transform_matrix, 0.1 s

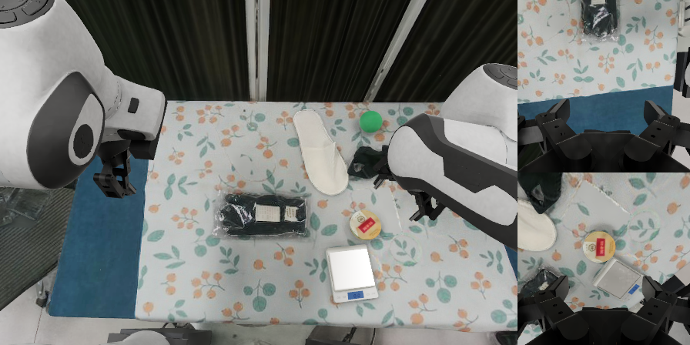R 353 -248 190, -18 9 -98, -71 -71 6, 85. L 332 243 319, 1 -1 -100, -100 3 -1, 85. Camera 96 25 864, 40 2 -92, 7 -100 2
right matrix: 0.686 -0.706 -0.176 0.353 -0.702 -0.706 0.095 -0.248 -0.191 0.059 -0.980 0.190; gripper: 0.085
left matrix: -0.027 -1.000 0.006 0.332 -1.000 0.026 -0.014 0.243 0.014 -0.006 -1.000 0.319; gripper: 0.085

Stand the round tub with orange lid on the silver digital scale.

right matrix: 0.879 -0.372 -0.298 0.366 -0.358 -0.928 0.102 -0.243 -0.315 0.017 -0.949 0.132
